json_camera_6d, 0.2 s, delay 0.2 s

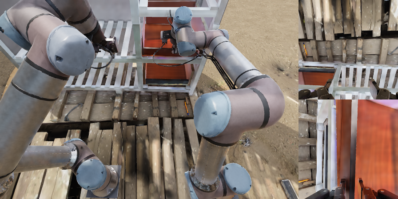R 153 -314 956, 3 14 99, 1 -99 14, 25. L -180 -175 609, 4 25 97, -100 -1 4, 69. Camera 1076, -3 -57 -82
{"right": {"position": [0.153, -0.314, 0.956], "rotation": [-0.999, -0.004, 0.034, 0.009, -0.990, 0.143], "gripper": 0.025}, "left": {"position": [-0.180, -0.175, 0.609], "rotation": [-0.017, 0.967, -0.254, -0.999, -0.007, 0.040], "gripper": 0.069}}

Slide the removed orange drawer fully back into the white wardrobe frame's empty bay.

{"right": {"position": [0.154, -0.323, 0.961], "rotation": [-0.999, -0.004, 0.034, 0.008, -0.993, 0.121], "gripper": 0.000}, "left": {"position": [-0.180, -0.175, 0.609], "rotation": [-0.017, 0.967, -0.254, -0.999, -0.008, 0.038], "gripper": 0.069}}
